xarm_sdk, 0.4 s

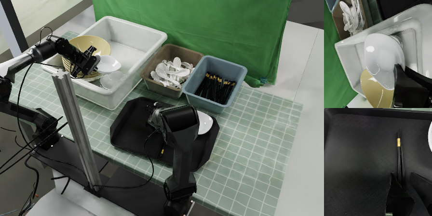R 250 -108 29, 45 11 -89, 24 -97 0, 36. L 273 247 204, 55 -16 -82, -78 24 -58, 3. Camera -449 -484 1009, 60 34 -73, 49 -87 0
right.set_servo_cartesian([250.1, -108.4, 29.3, -179.9, -27.5, 14.0])
right.set_gripper_position(305)
left.set_servo_cartesian([273.0, 246.8, 204.0, -144.9, 0.4, -106.8])
left.set_gripper_position(28)

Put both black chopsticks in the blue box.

right.set_servo_cartesian([252.4, -109.4, 14.5, -180.2, -27.2, 13.8])
right.set_gripper_position(224)
left.set_servo_cartesian([273.0, 246.8, 204.0, -144.8, 0.4, -106.8])
left.set_gripper_position(0)
